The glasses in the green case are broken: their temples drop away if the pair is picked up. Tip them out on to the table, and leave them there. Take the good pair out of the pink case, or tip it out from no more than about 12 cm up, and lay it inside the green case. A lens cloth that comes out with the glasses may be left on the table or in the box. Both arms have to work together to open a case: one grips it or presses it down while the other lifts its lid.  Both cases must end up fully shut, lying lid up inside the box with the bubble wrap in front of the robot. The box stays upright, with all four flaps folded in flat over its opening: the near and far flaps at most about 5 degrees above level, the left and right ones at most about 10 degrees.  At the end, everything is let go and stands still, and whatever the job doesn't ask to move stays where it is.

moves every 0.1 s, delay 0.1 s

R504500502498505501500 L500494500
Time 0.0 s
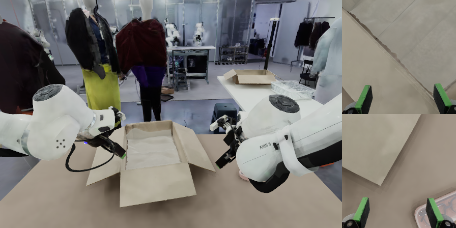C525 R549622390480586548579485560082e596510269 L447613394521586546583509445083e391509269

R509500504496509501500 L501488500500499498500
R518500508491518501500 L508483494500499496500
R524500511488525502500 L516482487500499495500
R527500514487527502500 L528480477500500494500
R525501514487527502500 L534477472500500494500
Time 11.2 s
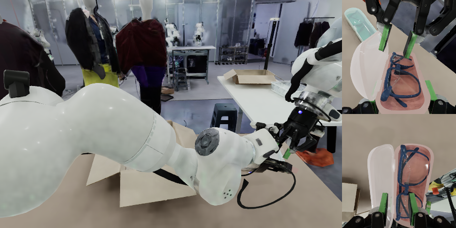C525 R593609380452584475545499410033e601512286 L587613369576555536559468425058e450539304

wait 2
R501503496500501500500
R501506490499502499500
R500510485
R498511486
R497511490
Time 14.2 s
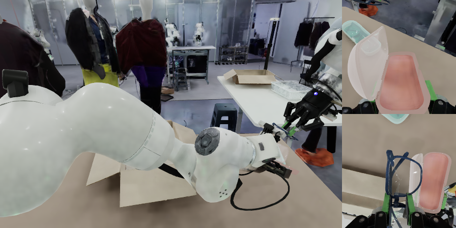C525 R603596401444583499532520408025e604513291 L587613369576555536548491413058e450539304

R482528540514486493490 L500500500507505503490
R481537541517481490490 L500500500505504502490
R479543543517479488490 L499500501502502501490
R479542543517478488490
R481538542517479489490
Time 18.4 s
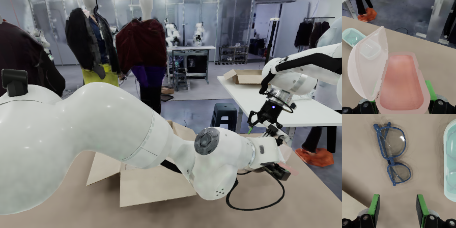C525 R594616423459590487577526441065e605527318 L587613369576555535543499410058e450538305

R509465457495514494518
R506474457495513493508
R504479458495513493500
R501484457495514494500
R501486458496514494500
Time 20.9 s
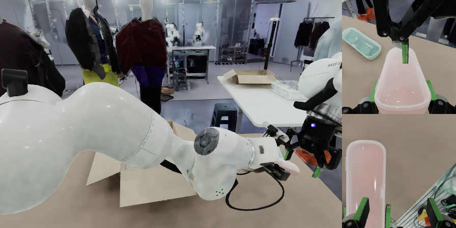C525 R598609361481598491543500410083e596511255 L587613369576555536543499410058e450538305

R499496514
R498501521
R495507527
R493507528
R491510516
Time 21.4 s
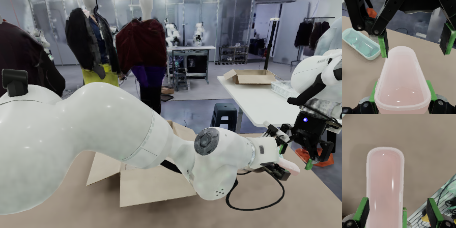C525 R597610372481598491543500410083e597510262 L587613369576555535543499410058e450539305

R491513505
R492513498
R492512498
R495506499501500500460
R498502500501500500460
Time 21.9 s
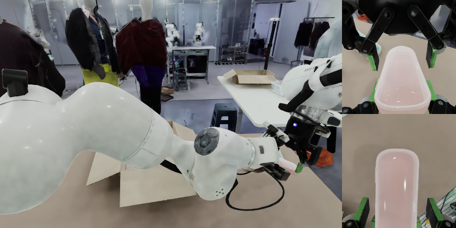C525 R593616372481598491543500410079e597510266 L587613369576555535543499410058e450539305

R500499500500500501460
R500499500500500501460
R500500500500500500460
R500500500500500500460
R500500500500500500460
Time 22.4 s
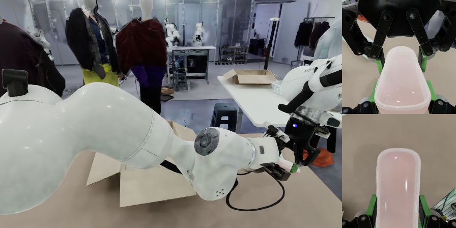C525 R593615372480598491543500410060e597510266 L587613369576555535543499410058e450538305

L500499501500499500525
L500499501500499500525
L494496498500500500525
L489493494500500500518
R496497504501498500490 L473483485500500500510
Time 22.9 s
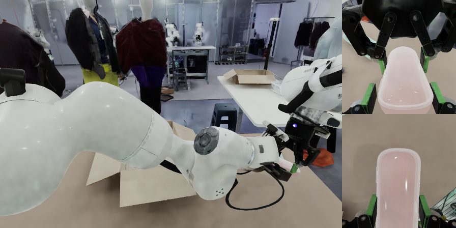C525 R593615372480598491543500410060e597510266 L585612369576555536543499410082e446535302

R491495508502495500490 L463476479
R480488518504488500490 L450476474499500503500
R472484524506483500490 L445481473498500505500
R464478532507479499490 L442489471496500507500
R461477535508476499490 L441494470496500509500
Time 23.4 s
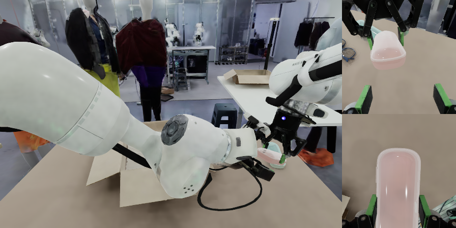C525 R582608382483598495565508424060e596510271 L561601357572560535543500410083e427519293

R458477537508474499490 L441496471495500510500
R458480535508474500490 L443494470495500509500
R456484532508475500490 L442494472495500509500
R454488531508475499490 L440495475496500510500
R450495530508475499490 L441496481496498509500
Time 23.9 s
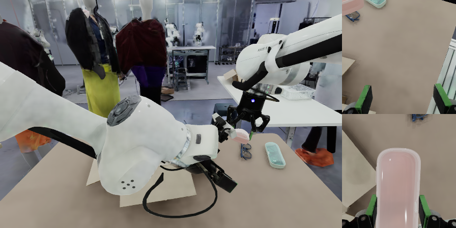C525 R558598399484599503593516466060e594511283 L530598343560574529544500410083e399510280

R448499529509475500490 L440497488496496507500
R448503527509475500490 L439501501497493506500
R447504525509475499490 L438503507497492505500e459509468
R445505525508475499490 L443502512498492504500e467510469
R445505526509475500490 L448502509498492504500
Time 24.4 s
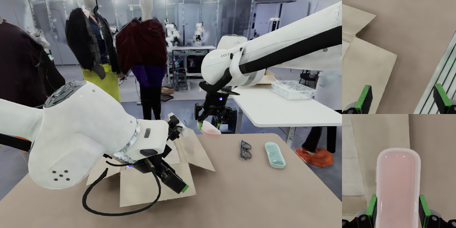C525 R529600413481598511597517516060e588516298 L498598344548582531555499416083e376512267

R446505526509475500490 L465501505498495503500
R446504526509475499490 L478501504499497502500
R445505526508475499490 L494501501
R445505527508475500490 L498501500
R446505526508475500490
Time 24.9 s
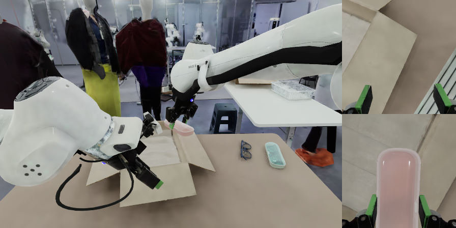C525 R499603425475596516578510562060e579526314 L487598346544584532559500419083e368515260

R446505525509476499490
R455513520507481499490
R465521517505485500490
R479535512503491500490
R484544509502496500490
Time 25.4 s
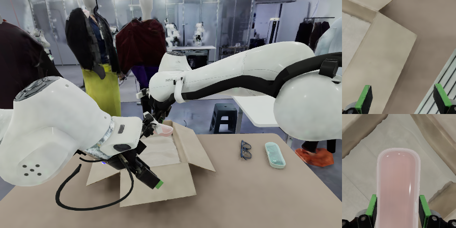C525 R479613435470594517554502584060e569541327 L487598346544584532559500419083e368515260

R489551505
R492550505
R497537504
R498525502
R498513500
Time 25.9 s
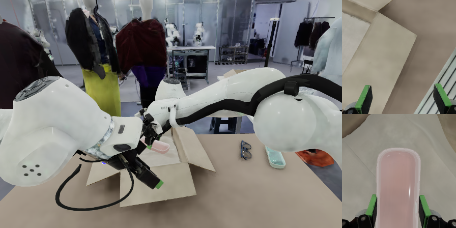C525 R475636437470594518553501585060e566550333 L487598346544584532559500419083e368515260

R499511500
R499507501
R500503501
R500503500
R500503500
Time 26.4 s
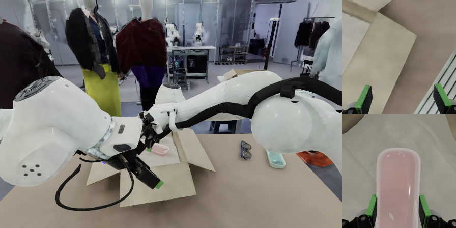C525 R475638437470594518553500585060e565551333 L487598346544584532559500419083e368515260

R500502500
R500502500
R500502500
R500502500
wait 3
R500501500500500500515
R500501500500500500515
R500501500500500500515
R499499500500500500509
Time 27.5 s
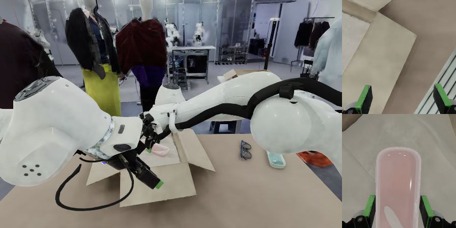C525 R475640437470594518553501585074e565551333 L487598346544584532559500419083e368515260

R501489499
R505484497
R509469494
R511459492
R511447491
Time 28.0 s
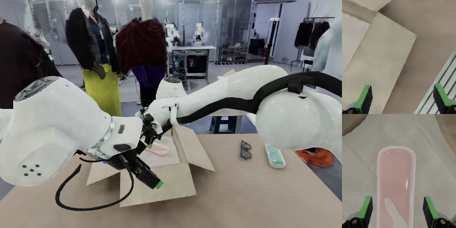C525 R478627436471594519553500585075e568545330 L487598346544584532559500419083e368515260

R511443492
R519454493498503500500
R526466494497506500500
R542485496497510499508
R551494496496513499508
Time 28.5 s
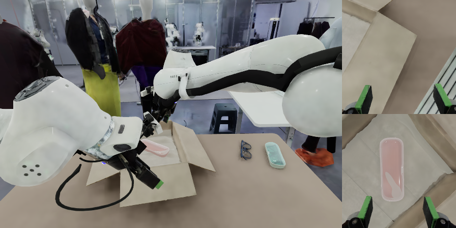C525 R490605433473594518560502580077e575533322 L487598346544584532559500419083e368515260

R560501494495516498506
R561502495495517499500
R562505494495517498500
R562506494496517498500
R561509493496517498500
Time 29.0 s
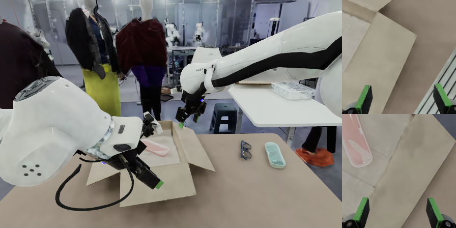C525 R524607432483597517583505556083e584524314 L487598346544584532559500419083e368515260

R559511491495517499500
R559514491495517499500
R560514491495517498500
R559514490495517498500
R559514490495517498500
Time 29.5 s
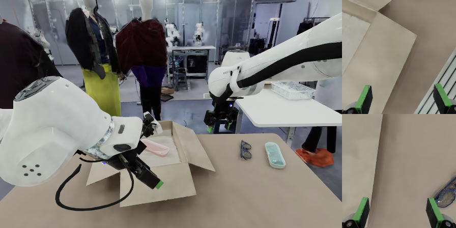C525 R557614428491599512597506525083e591520308 L487598346544584532559500419083e368515260

R560514491496517498500
R560514491496517498500
R559513491495517498500
R559514491495517498500
R559514492495517498500
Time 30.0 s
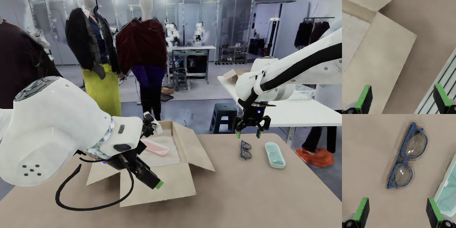C525 R589621423497600505600503492083e596519307 L487598346544584532559500419083e368515260

R558515493495517498500
R548516495497511499500
R539516498498505499500
R524514499
R516511500
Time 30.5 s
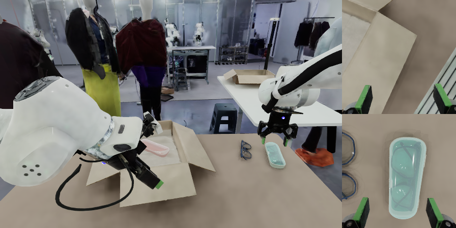C525 R614630420500600499597500474083e600520310 L487598346544584532559500419083e368515260

R505505501
hold
hold
hold
hold
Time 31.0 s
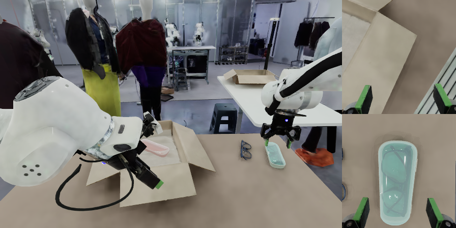C525 R615631420500600500597500474083e601521311 L487598346544584532559500419083e368515260

hold
R499506500
R499512500500501500500
R500516501
R500516501
R500512501
R500510500
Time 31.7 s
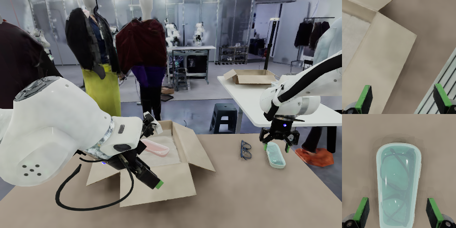C525 R615638420500600500596500474083e601522313 L487598346544584532559500419083e368515260

R500506501501500501460
R500502501501500501460
R500500500500500500460
R500499500499500500460
R500499500499500500460
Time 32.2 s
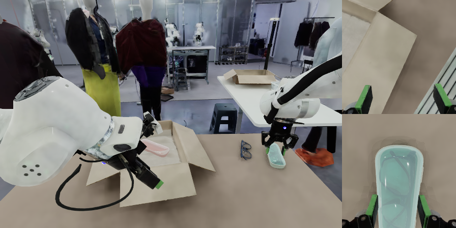C525 R615639420499600500596501474059e601523314 L487598346544584532559500419083e368515260

R501500501500500500460
R500501500500500500460
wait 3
R500493500 L507500499500501500500
R500487499500501500490 L515500497501502499500
R496474492495509504490 L534500493502505497500
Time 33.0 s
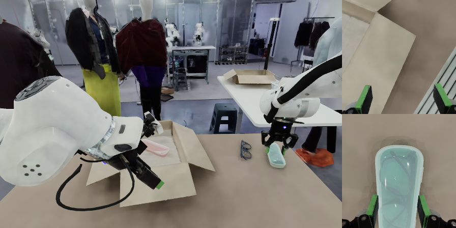C525 R615637421499600500596501473059e601522313 L490598345545584532558500418083e371514262

R493467485491516507490 L546500491502507496500
R489467474489519509490 L558499489502508496500
R485472465488520510490 L561498490502508496500
R478480450488521511490 L562499497503507494500
R476482445488522511490 L561501505503506493500
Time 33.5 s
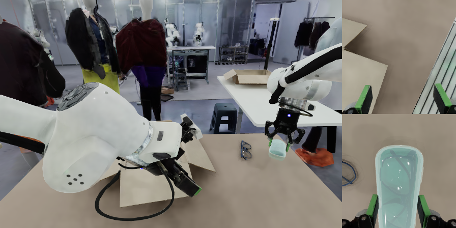C525 R608622406480597484580506440059e602518304 L518597340556578528546500411083e388510274

R474484440488523510490 L559504518504503492500
R474484442488523510490 L559505523504501491500
R476485448489520510490 L558505528505500491500
R480487453490518509490 L557505528505500491500
R486491469494512506490 L558504529504500491500
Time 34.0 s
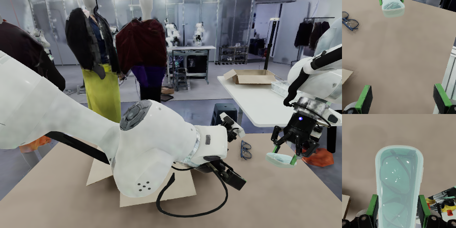C525 R595614377455586477549501413059e602512287 L549599351568566532543500410083e416514288

R491494481497507504490 L558505529504500490500
R495497493498503501490 L554507526503500492500
R499500497 L549509523503500493500
L539512518502499497500
L531517516
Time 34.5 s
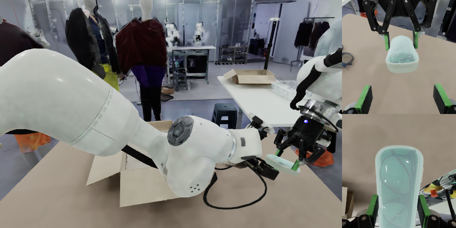C525 R593613372452584477543500410059e601510280 L575604364575555536543500410083e438527299

L527519512
L527518514
L522515512
L517511508
L507504504
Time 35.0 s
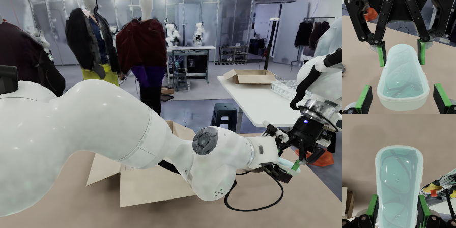C525 R593613372452584477544500410059e602510280 L587613369575555536543501410083e449537303

L502500502
hold
hold
hold
hold
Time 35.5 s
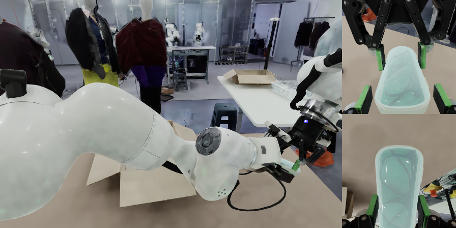C525 R593613372452584477544500410059e602510280 L587613369575555536543500410083e450538303

hold
hold
L499500501500500499492
L500500501500500499492
L500500501500501500460
L500500500500501500460
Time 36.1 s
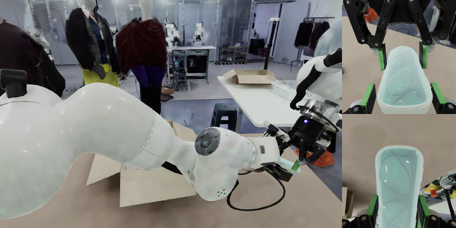C525 R593613372452584477544500410059e602511280 L587613369575555536543500410073e450538304

L500499500500500500460
L500500500500500500460
L500500501500500500460
L499500501500500500460
R499499500 L499500501496497498460
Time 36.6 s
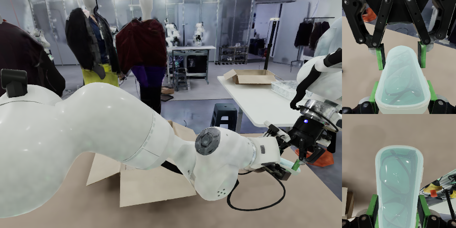C525 R593613372452584477543500410059e602511281 L587613369576555536543500410059e450538304

R500498501 L499500501492494496490
R500496504498499500490 L500500501486490493490
R500495505497499499490 L500499502482487491490
R500495506496498499490 L500499502478484489490
R500495507497498498490 L500499502475482488490
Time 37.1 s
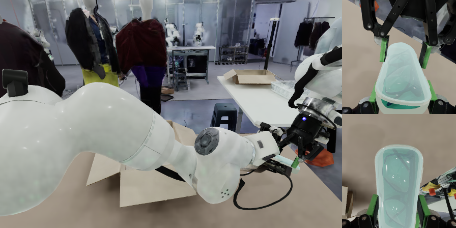C525 R593611374453584473545497411058e602511284 L587613369576555536558469425058e450538304

R499496507496498498490 L501499501475481488490
R498497508496497498490 L500500503475481488490
R498498508496498498490 L500500502475481487490
R497499509497498498490 L500500503475481487490
R497500508497498498490 L500500503474481487490
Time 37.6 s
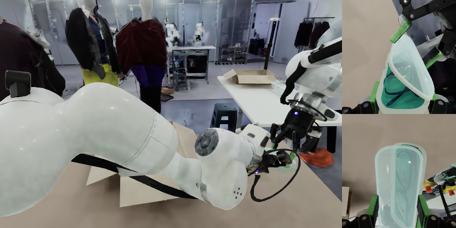C525 R591610379456584467549491413058e602513292 L587613369576555536564428474058e450539304

R497501507496497498490 L500500502474481488490
R496502507496497498490 L500501503475481488490
R496503507496497498490 L500501503475481487490
R496504506497498498490 L500501503475481487490
R495504506497498498490 L500501504475481487490
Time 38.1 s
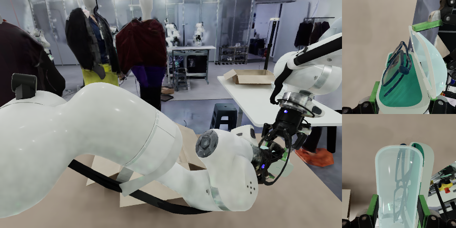C525 R588612383460583460552484416058e601515299 L587613369576554536544417534058e451539304

R496504503497498498490 L500501502477483489490
R496505502497498498490 L499502502479485490490
R498502501 L499502503488491495490
L499501503497498499490
R502498499 L500501502
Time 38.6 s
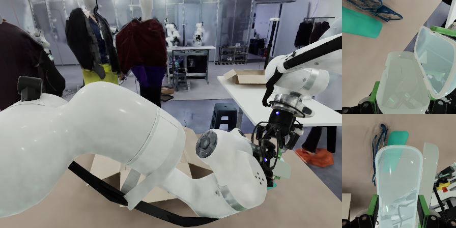C525 R586614385463582456553480418058e600517303 L587613369576555536523426563058e452540304

R501499498 L499502502
L499502502
L499502502
L499502502
L499502502
L499502502
R501500499500499500517 L499502502
R501500499500499500517 L499502502
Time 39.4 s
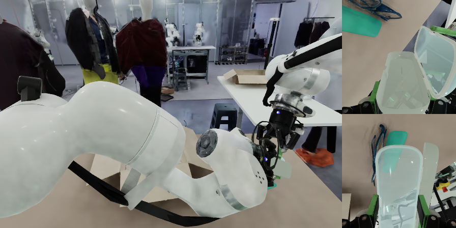C525 R587614384463582456553480418058e600517303 L587613369576554536523426563058e452540304

R501500499500499500517 L499502503
R500499500500500500516 L498502503
R503495505500501500508 L499502501
R506491509 L501500498
R512487512501499500500 L501499498
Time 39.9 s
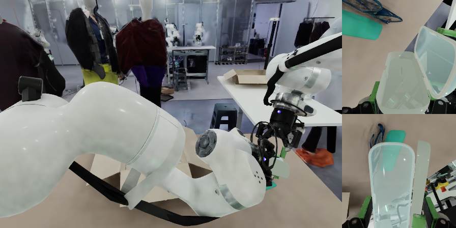C525 R588611385463582456554480418075e601517303 L587614369576555536523426563058e452540304

R517488513
R531493508505495499465
R543499503509491499465
R549501501511490498468
R547501502512490498478
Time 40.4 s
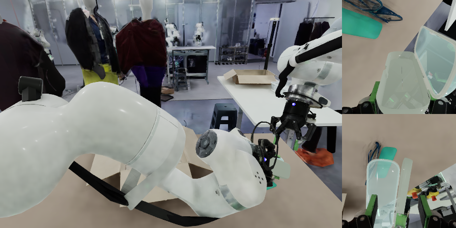C525 R606607387469587462563488423052e603517303 L587613369576555536523426563058e452540304

R531503512512490497488 L500500500506504502490
R517505518511490498500 L500500500511507505490
R494508531511490497500 L499501501518513509490
R483510540512490497500 L500501500524518513490
R471512550513488497500 L499500500526519513490
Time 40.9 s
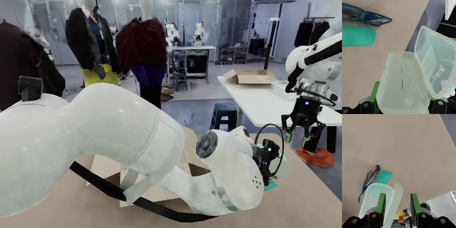C525 R611609399479595477577501436039e603517302 L587613369576554536543417535058e451540305

R468512553513488498500 L498501501526518513490
R468512555513489498500 L499501499526518512490
R468511554513489498500 L499501500526519513490
R469512551512489497500 L498501501526519513490
R470514548512489497500 L498501502526518513490
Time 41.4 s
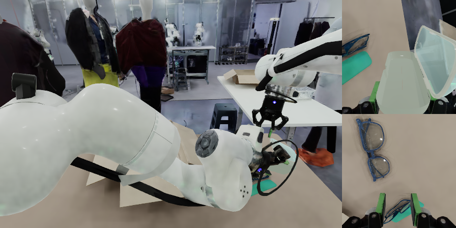C525 R594615425487599496589510456039e599521311 L587613369576554536564428474058e451539305

R479521534509492498500 L499500500526518513490
R486526521506495499500 L499500499526519513490
R495533506503498500500 L499500500526519513490
R497537499 L498501503526518513490
R499531495 L499501501524517512490
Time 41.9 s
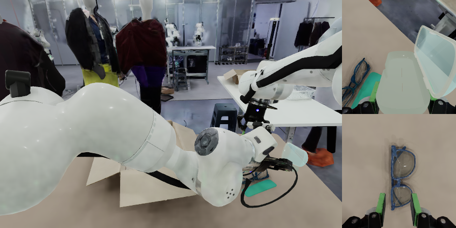C525 R588629433489599503593512465039e596525318 L587613370576554536558470424058e450539305

R499520499 L499501499522516511490
R498507501 L498501501516512509490
R498503502 L498501502511508506490
R499501503 L500500500506504503490
R499501503
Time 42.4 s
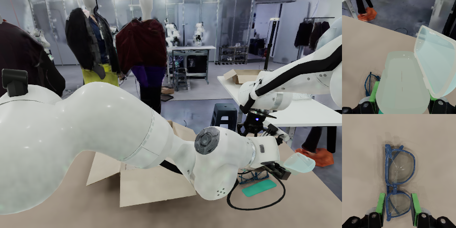C525 R588634432489599504593512465039e596526319 L587613369576555535543499410058e450538305

R499501503
R499501502
hold
hold
hold
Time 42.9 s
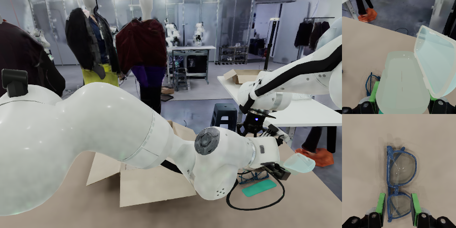C525 R587634433488599504593513465039e596526319 L587613369576555536543500410058e450539305

hold
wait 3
R499504500
R499508500
R499509501
R499509500
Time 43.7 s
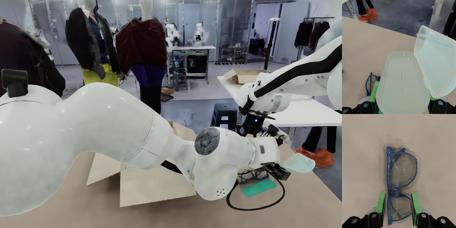C525 R587637433488599504593512465039e596527320 L587613369576555536543500410058e450539304

R499508500500499500500
R499509500
R499509500
R499509500
R499505500500500500460
